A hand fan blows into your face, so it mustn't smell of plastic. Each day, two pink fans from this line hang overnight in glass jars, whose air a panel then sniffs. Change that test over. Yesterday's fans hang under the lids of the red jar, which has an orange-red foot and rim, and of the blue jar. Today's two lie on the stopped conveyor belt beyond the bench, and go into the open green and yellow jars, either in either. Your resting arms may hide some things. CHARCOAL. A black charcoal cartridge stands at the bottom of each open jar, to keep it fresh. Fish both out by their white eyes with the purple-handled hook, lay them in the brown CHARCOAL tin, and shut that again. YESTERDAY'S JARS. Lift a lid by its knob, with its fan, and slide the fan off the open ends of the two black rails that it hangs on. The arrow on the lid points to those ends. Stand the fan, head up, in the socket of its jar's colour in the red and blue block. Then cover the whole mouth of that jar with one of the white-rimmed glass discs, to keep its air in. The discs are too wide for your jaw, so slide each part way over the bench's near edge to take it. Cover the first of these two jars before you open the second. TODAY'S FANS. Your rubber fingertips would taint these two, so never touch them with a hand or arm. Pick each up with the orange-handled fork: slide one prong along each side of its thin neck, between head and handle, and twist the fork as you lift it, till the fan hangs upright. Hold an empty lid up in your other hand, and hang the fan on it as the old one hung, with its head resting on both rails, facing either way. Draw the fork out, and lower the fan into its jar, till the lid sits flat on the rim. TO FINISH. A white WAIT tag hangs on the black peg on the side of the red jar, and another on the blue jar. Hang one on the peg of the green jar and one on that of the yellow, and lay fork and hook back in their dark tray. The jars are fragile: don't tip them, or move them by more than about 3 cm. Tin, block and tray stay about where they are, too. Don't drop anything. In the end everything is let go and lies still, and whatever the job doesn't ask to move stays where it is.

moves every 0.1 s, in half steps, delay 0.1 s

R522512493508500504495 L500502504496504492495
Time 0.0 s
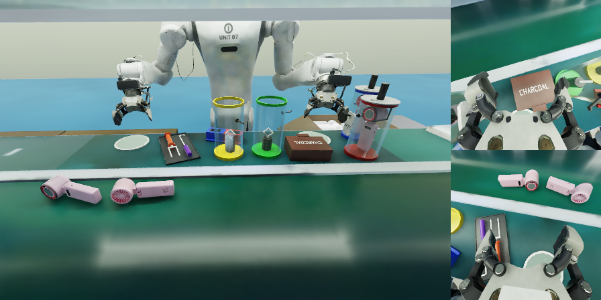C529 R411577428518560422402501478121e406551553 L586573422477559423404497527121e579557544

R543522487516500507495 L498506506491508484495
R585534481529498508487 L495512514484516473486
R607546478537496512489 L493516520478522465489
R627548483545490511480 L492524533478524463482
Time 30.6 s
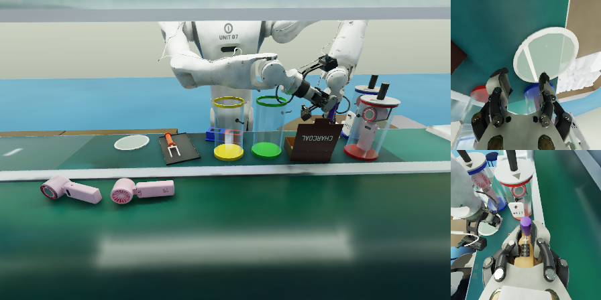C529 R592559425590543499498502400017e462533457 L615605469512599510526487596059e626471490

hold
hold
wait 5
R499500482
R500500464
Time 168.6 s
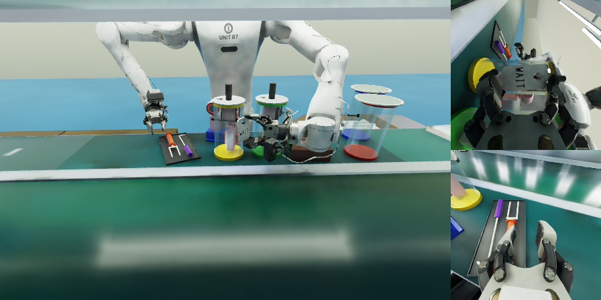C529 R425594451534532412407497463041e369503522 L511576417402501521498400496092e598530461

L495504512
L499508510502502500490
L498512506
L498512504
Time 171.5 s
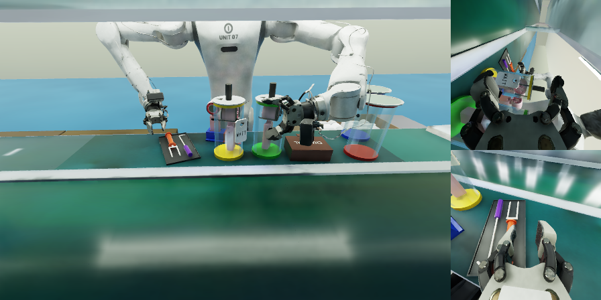C529 R425594451534532412407497463041e369503522 L524561398402519492482402494106e614514468

hold
hold
hold
hold
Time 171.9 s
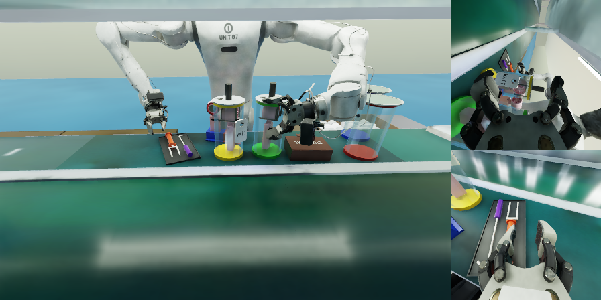C529 R425594451534532412407497463041e369503522 L524561398402519492482402493106e614515468

hold
hold
hold
hold
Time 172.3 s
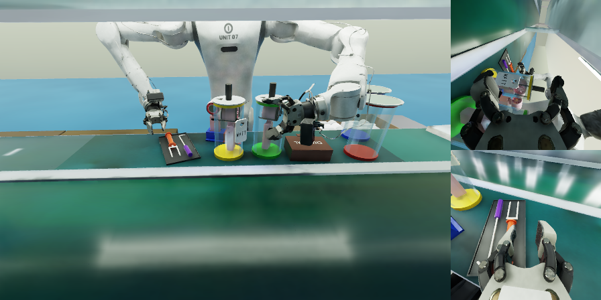C529 R425594451534532412407497463041e369503522 L524561398402519492482402493106e614515468

hold
hold
hold
hold
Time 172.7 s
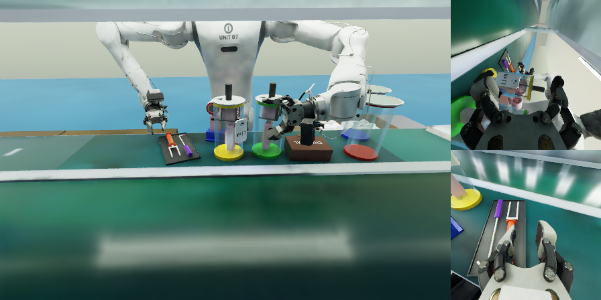C529 R425594451534532412407497463041e369503522 L524561398402519492482402493106e614515468

done
